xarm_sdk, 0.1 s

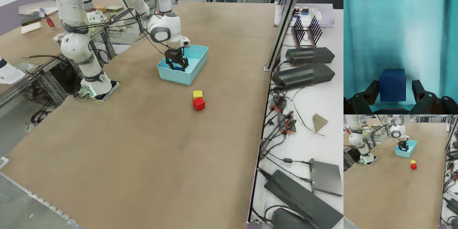R 438 295 30, 0 0 -100, 100 -5 0, 64. Camera 886 -596 734, -35 56 -75, 90 41 -11
arm.set_servo_cartesian([437.8, 295.0, 30.2, 179.7, -0.1, 87.2])
arm.set_gripper_position(850)

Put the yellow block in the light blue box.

arm.set_servo_cartesian([434.3, 293.6, 31.9, 180.0, -0.1, 86.9])
arm.set_gripper_position(849)
